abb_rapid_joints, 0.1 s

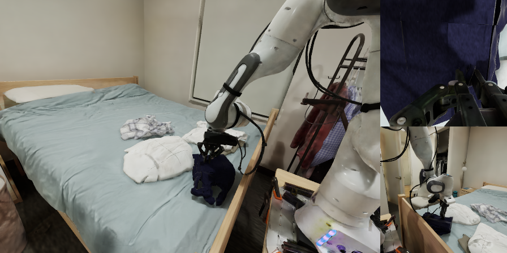R joints -3 16 -4 -147 22 162 29, 442 -67 81, 3 8 -100, 83 55 7, 17. Camera 226 506 519, 47 -79 -41, -83 -55 12
MoveAbsJ [-2.9,15.8,-4.3,-146.5,22.3,161.5,29.0], vmax, fine, tool0;
g_MoveTo 17.2;

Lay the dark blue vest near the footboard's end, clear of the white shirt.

MoveAbsJ [1.4,6.4,-8.5,-150.7,15.3,156.7,43.7], vmax, fine, tool0;
g_MoveTo 0.0;
